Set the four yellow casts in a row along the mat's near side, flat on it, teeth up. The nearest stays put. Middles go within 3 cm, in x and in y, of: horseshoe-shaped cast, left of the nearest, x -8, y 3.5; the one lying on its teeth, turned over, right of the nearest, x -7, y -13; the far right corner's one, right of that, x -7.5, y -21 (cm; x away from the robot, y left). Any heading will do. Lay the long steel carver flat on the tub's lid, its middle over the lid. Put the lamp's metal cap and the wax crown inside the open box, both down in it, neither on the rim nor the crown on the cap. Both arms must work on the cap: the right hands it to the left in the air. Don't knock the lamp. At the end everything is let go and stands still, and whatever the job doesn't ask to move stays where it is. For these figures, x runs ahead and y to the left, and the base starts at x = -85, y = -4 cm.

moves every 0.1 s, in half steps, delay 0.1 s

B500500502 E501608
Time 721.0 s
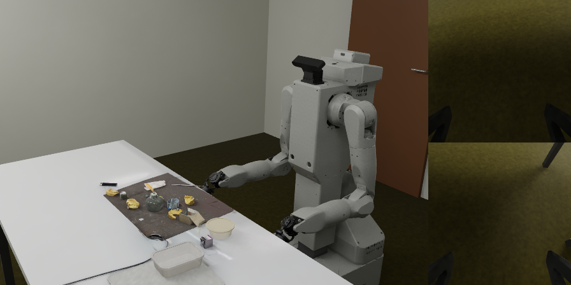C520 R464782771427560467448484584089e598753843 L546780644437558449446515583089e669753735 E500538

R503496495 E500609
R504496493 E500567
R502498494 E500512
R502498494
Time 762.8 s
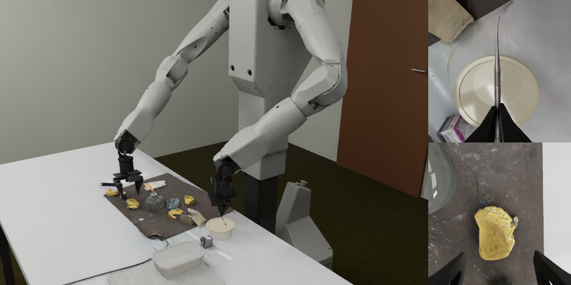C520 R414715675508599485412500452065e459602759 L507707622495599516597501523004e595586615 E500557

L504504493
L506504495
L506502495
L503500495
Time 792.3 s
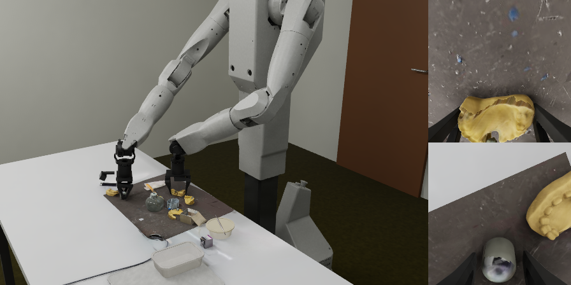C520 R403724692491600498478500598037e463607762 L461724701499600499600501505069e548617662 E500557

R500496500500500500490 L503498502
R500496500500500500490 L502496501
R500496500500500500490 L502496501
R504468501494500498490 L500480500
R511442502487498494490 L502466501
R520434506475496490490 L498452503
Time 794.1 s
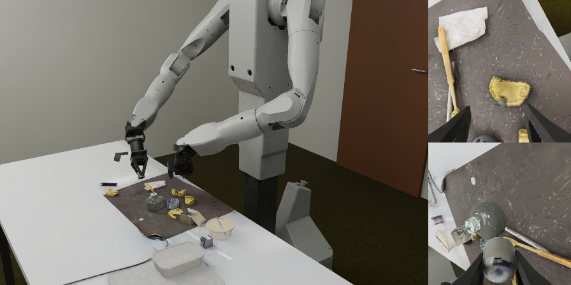C520 R426699692524570433478571566029e459607811 L460701696476578557596511526052e572615646 E500557

R538478509470494487490 L511478481534490511500
R539480510470494487490e501492523 L510482475535490509500
R538482511470494487490e499492519 L510482475535490509500
R535480512470494487490 L507480476535488509500
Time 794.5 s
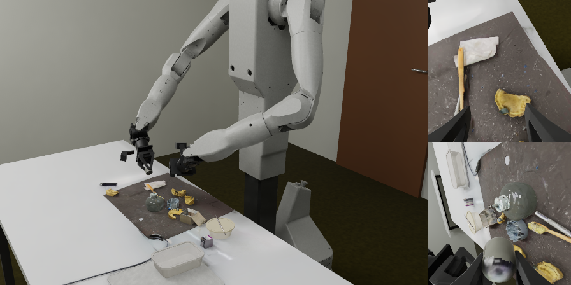C520 R434694692533552421482585549029e460607815 L461696693467561572594511534052e577616647 E500557

R528476509470496487490 L507480478534488511500
R537478510470496487490 L509480477535490509500
R544480510470494487490 L509480477535490509500
R548484511472494488490 L504478476534490511500e508512527
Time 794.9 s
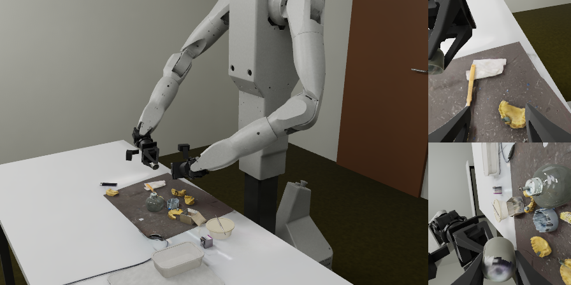C520 R440688693540529413489596527029e462608817 L462691689457538582590509543052e580618649 E500557

R545488509476496489490 L501476484530490509500e503514528
R532488502484498492490 L501486496521494505500
R526488501487498494490e498496499 L502488497518496505500
R523486501488498497490e497494498 L501482491518496505500
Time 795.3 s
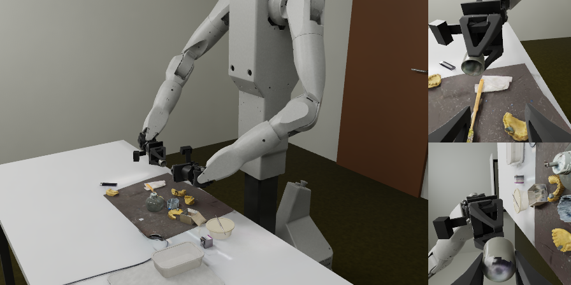C520 R448686695545512411496599512029e464610817 L462687685451519585587505549052e581620653 E500557

R516486501489498498490 L497482486518494505500
R506482499489500498490 L500486486514496505500
R506490499494500498490 L500492493508496503500
R507494500496500499490 L501490496508496503500
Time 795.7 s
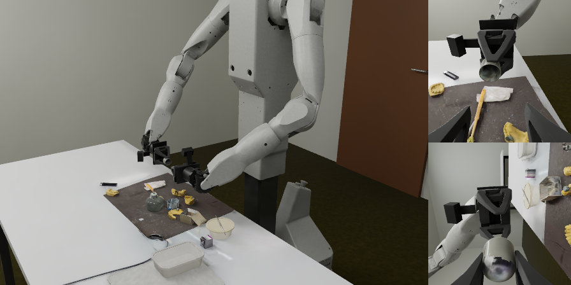C520 R452684696546505411499600505029e464610817 L462684683448508585586502552052e580621655 E500557

R512492501494500498490 L500488493509498504500
R514492500494500498490 L500486490511496502500
R512492501496500499490 L498488492508496503500
R511496502 L498490496
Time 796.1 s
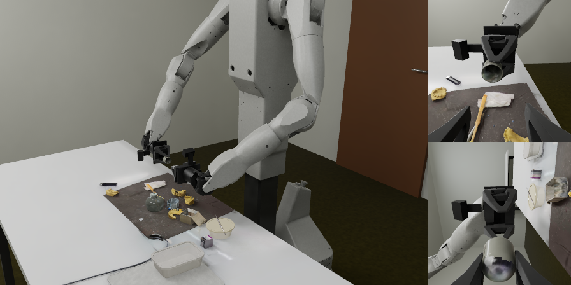C520 R452682695546502411499600501029e464610817 L462683681446502584584501554052e580622656 E500557

R503498502 L500496500
R503498499
hold
hold
L498496499
hold
hold
L500496500
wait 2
L498496499
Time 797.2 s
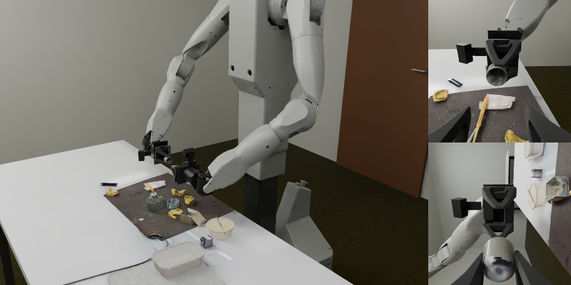C520 R453682696546501411499600501029e465610817 L462682681446500584584501554052e580622656 E500557

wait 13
L483498525
L470498545
L466496550503502499500
L470494547
L473494533
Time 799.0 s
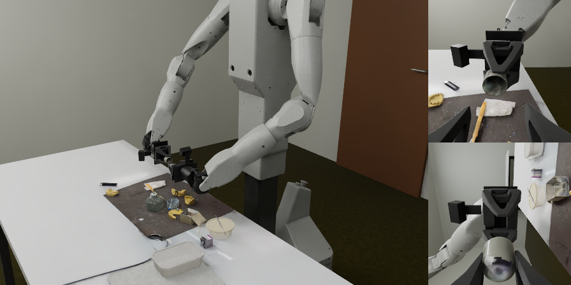C520 R453682696546501411499600501029e465610817 L458683689446500584584500554052e577623659 E500557

L478494526
L484496520
L491498513
L493498514
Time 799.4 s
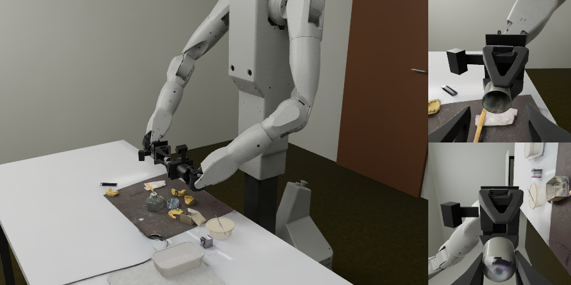C520 R453682696546501411499600501029e465610817 L454682693446499584584500554052e574624662 E500557

L491498513e494502515
L490496515e493502517
L489494517
L492496516
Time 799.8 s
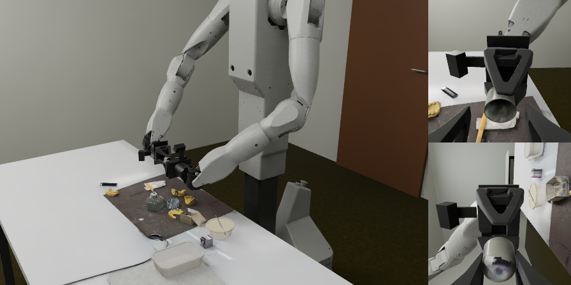C520 R453682696546501411499600501029e465610817 L452682695446499584584500554052e572625664 E500557

L495498514
L497498508500500500466
L499498504500500500466
L499498502500500500478
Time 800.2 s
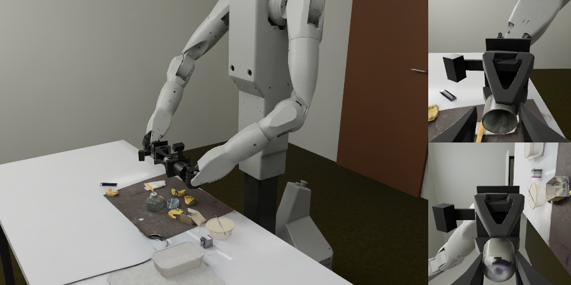C520 R453682695546501411499600501029e465610817 L451682697446499584584500554035e572625665 E500557

L498498499500500500489
L500498500498500499489
L502500501498500499489
R500496500 L500498500
R500494500 L499494502
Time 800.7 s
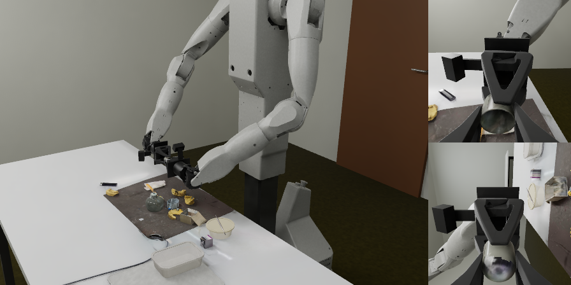C520 R453683696546502411499600501029e465610817 L451682697446499584584500554030e572625665 E500557

R500494500 L500496500
R500494500
R501494498
R501494498
R501494498
R500496500
R500496500
R500494500
R500496500
R501496498
R500496500
R500496500
R500496500
R500496500
R500496500
R501496498
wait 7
R500496500500500500518
R500496500500500500518
R500498500500500500514
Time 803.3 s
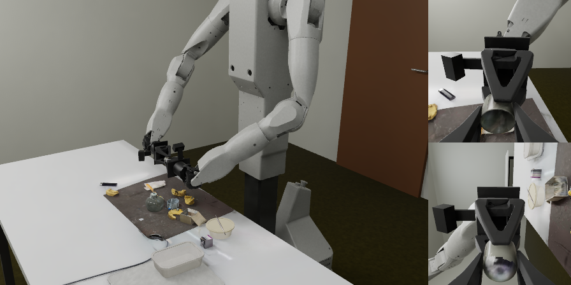C520 R453682696546501411499600500038e465610817 L451682697446500584584500554030e572625665 E500557

R499504502 L499494502
R495504504 L499494502
R497504505 L501494503
L501496503
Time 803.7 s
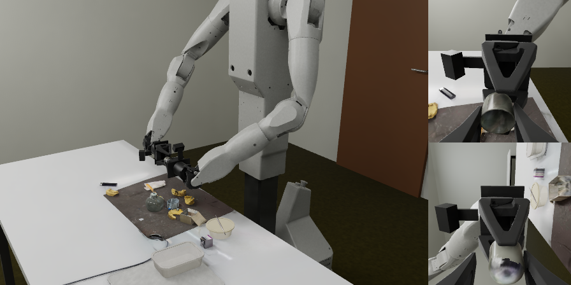C520 R454682695546500411499600500045e465610817 L451683697446500584584500554030e572625664 E500557

R484498528502500501500 L512496482
R470500552504498505500 L524494461
R466502554504498505500 L525498459
R448512542513496516537 L525502449491494492490
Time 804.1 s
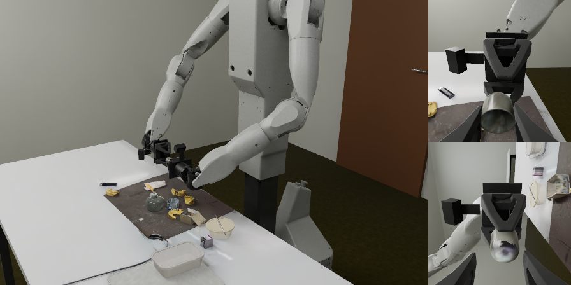C520 R452682700547501412498600501045e464609819 L454683694447500585585500553030e574624663 E500557

R435516524519492525537 L528502449484492484490
R449502507511494520524 L524498465488496489490
R443494498510494521505 L524504461486494488490
R446510502518490527500 L521508459481492482490
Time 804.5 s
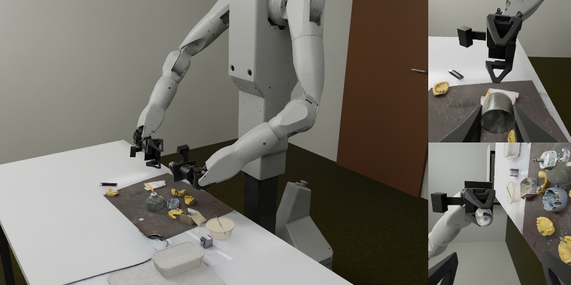C520 R442686705549517414485598511081e459605820 L458684684443512581582498557030e581622656 E500557

R442518504522488532500 L523504462479492481490
R437514501520490531500 L524506454477492480490
R433510498520490531500 L524510454479492478490
R438508495520488531500 L522506457477492480490e535482478
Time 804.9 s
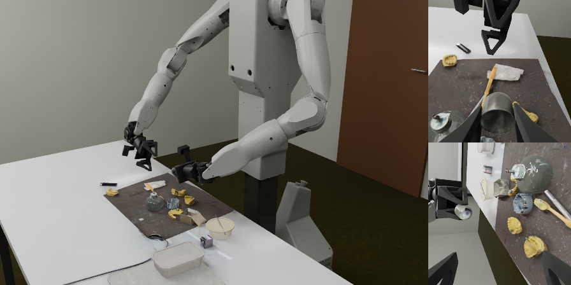C520 R433691706550539423464591522081e454601817 L461687676441531575578495563029e588619650 E500557

R443510495521488533500 L519506462479492481490e531484480
R447512493522488532500 L520506467480492479490
R451510491520488531500 L520508467479492478490
R450510488520488531500 L517506461477492480490
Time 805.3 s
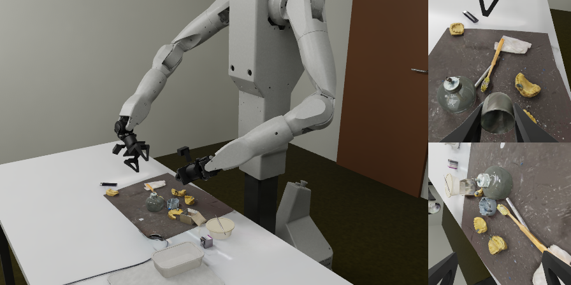C520 R420696707543564437440573533081e448597812 L466691668444554563572493569029e594616645 E500557

R449510490520488531500 L517506461479492481490
R448512491520488531500 L516508462477492480490
R449512490520490531500 L511506462476492482490
R450514488520490531500 L511506462478492483490
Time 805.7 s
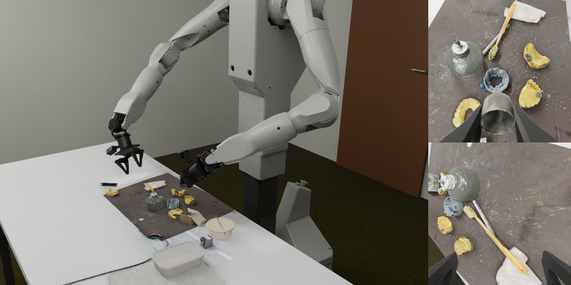C520 R410700706531581451424552537081e445594805 L470695661450571550566494575029e597613642 E500557

R450514488520488531500e483480454 L511508462479492481490
R450516488522488532500e484482448 L513512460479490481490
R442516485521488533500 L513514460479492481490
R441516480520488531500 L511514462479492481490
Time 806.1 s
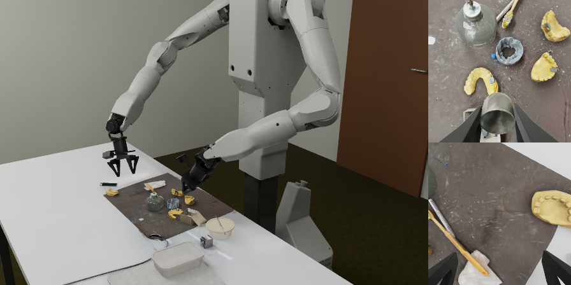C520 R401705706515593467412528537081e443593797 L473699653458584536560496580029e596611639 E500557

R446522483520488528500 L509518462480492484490
R458522484516490523500 L504518469485494487490
R470516484510494517500 L505516479490496490490
R478516490508496513500 L501518484493496493490
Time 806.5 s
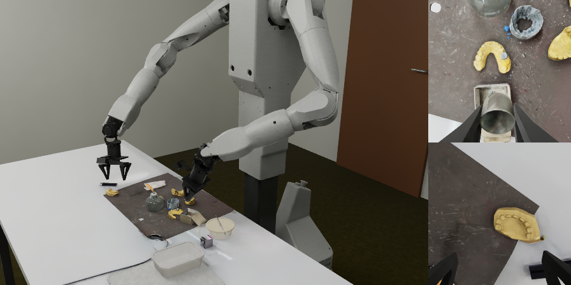C520 R392710704503598478406510534081e443593787 L475702648465590525557499582029e594611638 E500557

R483518493507496512500 L501518491496498495490
R483518496505496511500 L499516494495498497490
R489514495503498507500 L499512494
R492508497504498505500e517512482 L499508494497498498490
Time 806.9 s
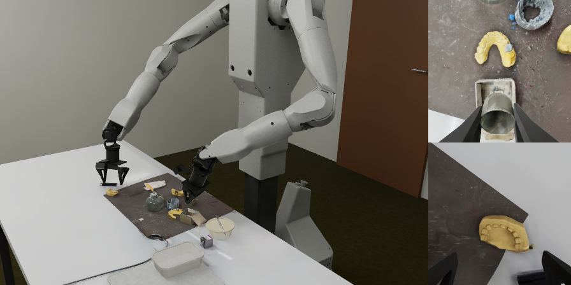C520 R389714704496598483405502532081e445595780 L476706646468592522556500583029e593612639 E500557

R498508496e517514485 L501510496
R507516497 L501510496
R509522504 L499510497
R507516504 L499508497
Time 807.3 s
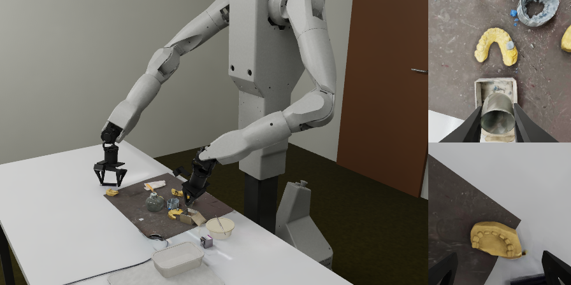C520 R387716703494599484405499532081e448597777 L476707646468593521556500583029e592612640 E500557

R504504498 L499506497
hold
hold
hold
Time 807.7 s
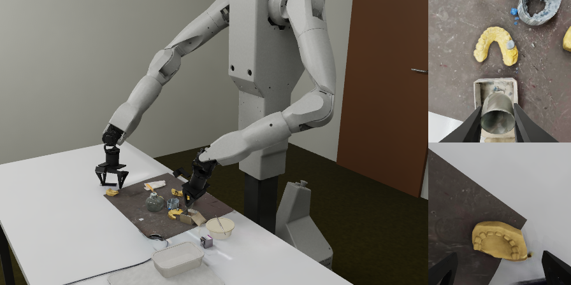C520 R388718703494599484405500532081e449598776 L476709646469593521556500583029e592612640 E500557

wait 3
L498496499
L498496499
L498496499
hold
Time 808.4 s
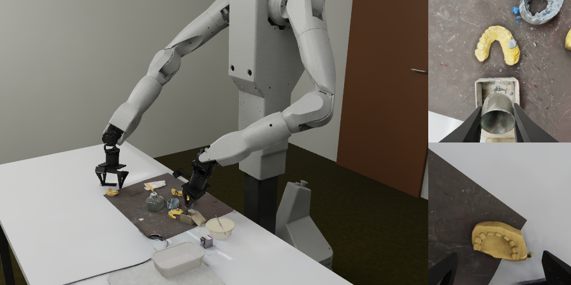C520 R388718703494599484405500531081e449598776 L476709645468593521556500583029e591613640 E500557

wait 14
R500502500497500501500 L499502502
R498508499494498501500 L497508501
R500506500 L497508501
R503508502497498501500 L499508502
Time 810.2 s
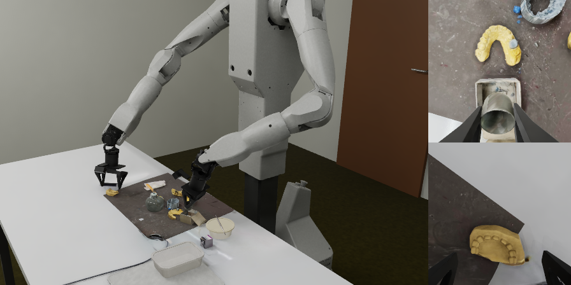C520 R387718703494598482405500531081e449598775 L475710645469593521556500583029e591613641 E500557

R503508502494498501500 L497510501
R503506499 L498506499
R502508504497500501500 L499508502
R501506503496500502500 L497508501
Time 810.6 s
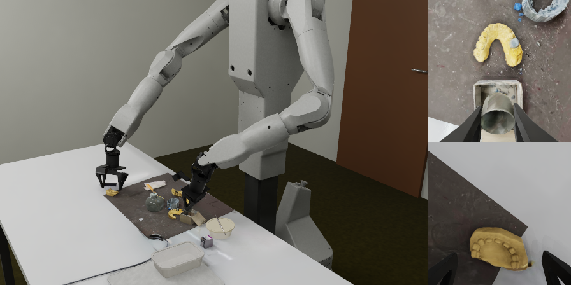C520 R387720703493597479404500529081e450599775 L475712645469593521556500583029e589614642 E500557

R503504499 L499508502
R502506501496500499500 L499508502
R502508501494498501500 L497510501
R500506500 L498508499
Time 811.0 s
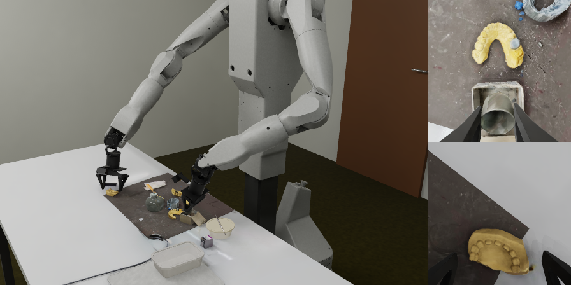C520 R388721703493597476404500529081e451600775 L475714646469593521556500583029e589614642 E500557

R502508504 L499506502
R502510501497500501500 L499506502
R503510499 L497506501
R504508501
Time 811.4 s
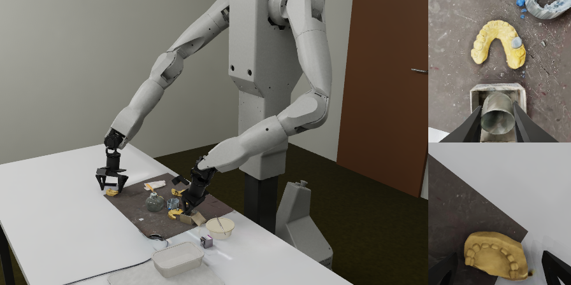C520 R387723703492596473404500528081e452601774 L475717646469593521556500583029e587615643 E500557

R504502501
hold
hold
hold
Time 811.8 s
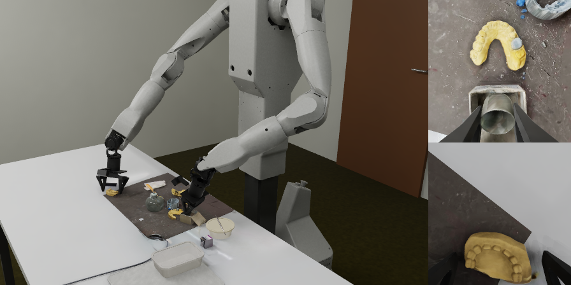C520 R388724703492596473404500528081e453602773 L474717646469593521556500583029e587615644 E500557

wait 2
R500498500500500500467 L503498499500500500514
R500498500500500500467 L501498498500500500507
R500496500500500500479
R500496500500500500487
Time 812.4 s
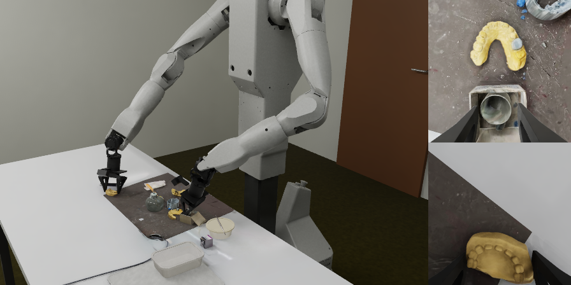C520 R388724703492596473404500528061e453602773 L474717646468593521556500583037e587615644 E500557

R499498502500500500487
R500498500500500500487
R513470502500496500490 L500492500
R525442505500492500490 L500488500
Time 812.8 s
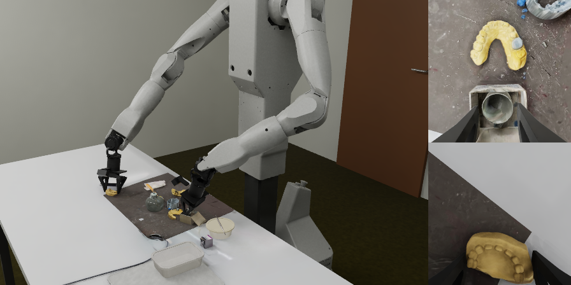C520 R388724702491596473404499527061e452601777 L474717646468593521556500583037e587615643 E500557

R524442511501492498490e460470591 L499486502
R528452526502490501490e471476589 L499482502
R542462526501486503490 L495476504
R565474525500482500490 L495474504
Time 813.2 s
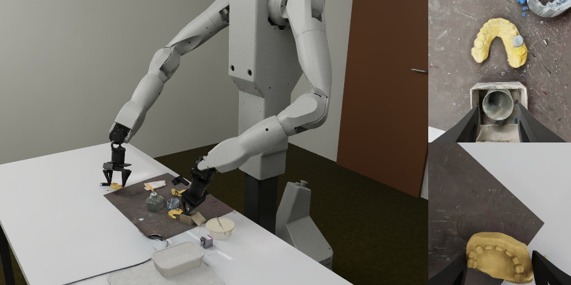C520 R395714703493596472402498520061e447597790 L475716645469593520555500583037e588615643 E500557

R546488517501488498490 L495480504
R550490515501486498490 L493474503
R558486515500480500490 L493468503
R568482517498478499490 L493464503
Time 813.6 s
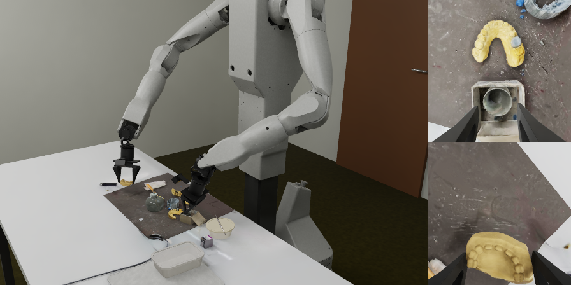C520 R406713706497596472400499509061e445596799 L475714645469593520556500583037e588614642 E500557

R563484521500478500490e505494547 L486470507498502499500
R566486521500476500490e507498543 L478476514496504495500
R564488517501478498490 L472476517496506495500
R576496520502478497490 L466482525496508495500
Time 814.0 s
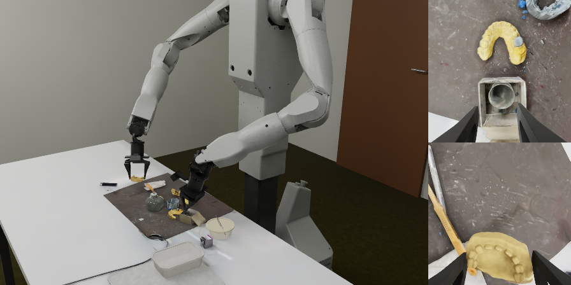C520 R420710708502596471400499491061e445594808 L473711645473595518557500582037e586613641 E500557

R573496521500476500490 L465490527495508494500
R568492514500478500490e511502529 L468494526494508491500
R564494517500480500490e516508530 L472500520494508491500
R571502519501480498490 L473502515494506491500
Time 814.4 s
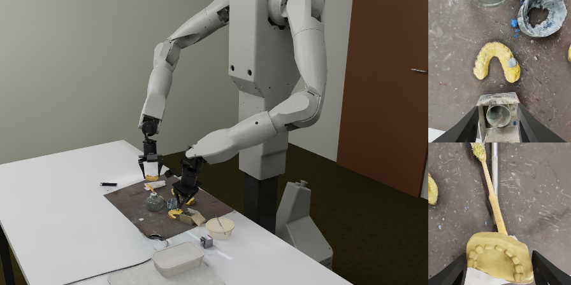C520 R433709711505596472403498475061e446594813 L468711650480597516562500579037e579613641 E500557

R572506522502480497490 L475502512495504494500
R564506517501484498490 L477504513495504494540
R549502509499488502490e519514518 L483506515497504493540
R542504509500490500490e524516518 L485506512496504495532
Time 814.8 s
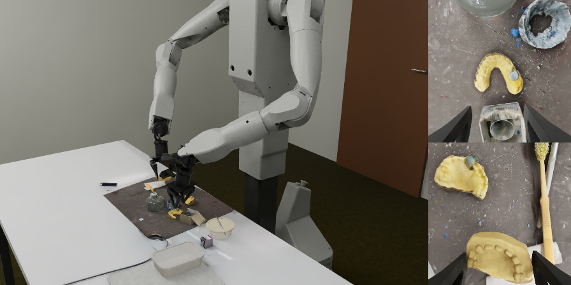C520 R446712715509596475407499464061e448595816 L465712652484598513564500577059e573613643 E500557

R530504509 L488500507497502498512
R529516515502494497490 L493502503
R519516508 L496506502
R515514503500496500490 L499508502
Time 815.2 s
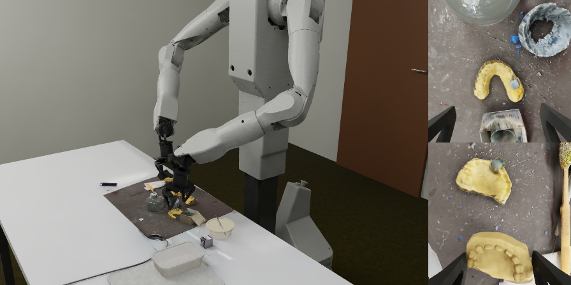C520 R451713716511596475409500460061e451598817 L464714653486598511565500576080e569613644 E500557

R513508499e515512503 L499506504
R511506498500496500490e515512503 L498504506
R512512503 L499504504
R508516506 L498504503
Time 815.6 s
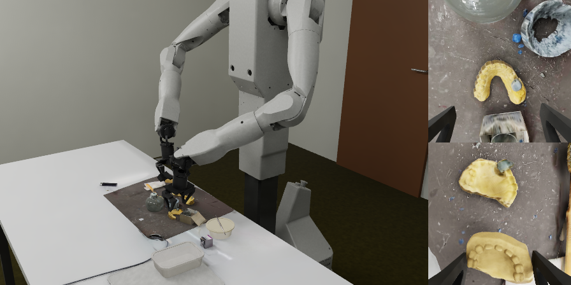C520 R453716716511596475410499457061e453600817 L463715652486598511564500576080e568614645 E500557

R504514501 L499504504
R499510497 L501504503
R499504497 L499502504
hold
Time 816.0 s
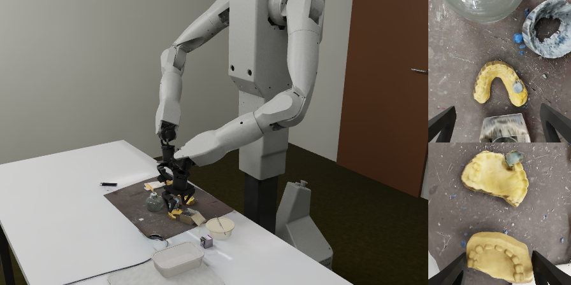C520 R453718716511596476410500457061e453601816 L463716652486598511564500576080e568614645 E500557

R501496498 L499498504
R500496500 L499498504
L499496504
L499496502
hold
L499496502
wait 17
R501500498 L499502502
R503504499 L499508504
R503506499 L498512503
R504508501 L499512502
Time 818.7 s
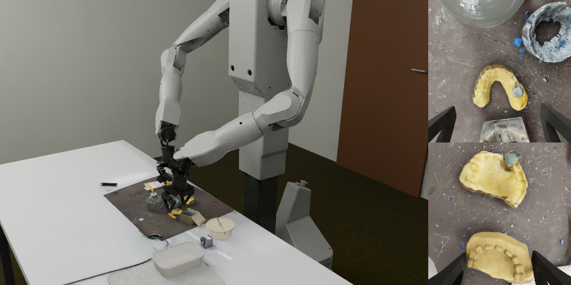C520 R453719716511596476410500457061e454601816 L462717653486598511565500576080e567614646 E500557

R503508499 L501514498
R503506499 L501512498
R503508499 L503514499
R503508499e512508501 L503514499
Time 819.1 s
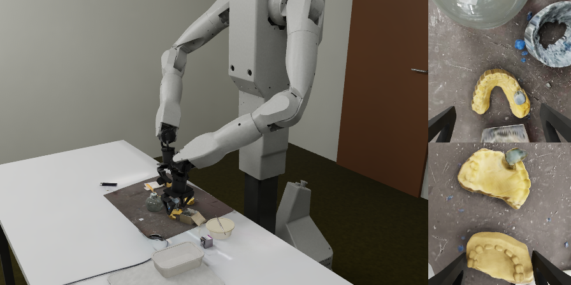C520 R453721716511596475410500457061e454602815 L462720653486598511565501576080e566615648 E500557

R502508501e513508502 L504514501
R506510502 L503514499
R506510502 L503516499
R503506499 L503514499
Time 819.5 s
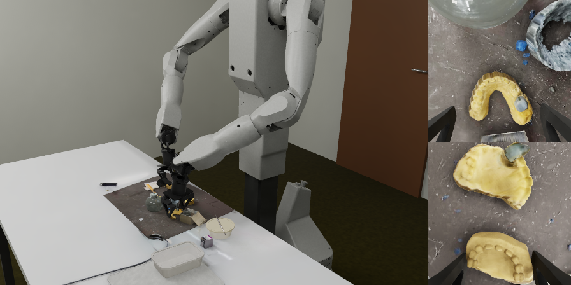C520 R453723716511596476410499457061e456604815 L462723653486598511565501576080e565616649 E500557

R504504498 L503508499
R503504499 L504502498
L504500498
L504500498
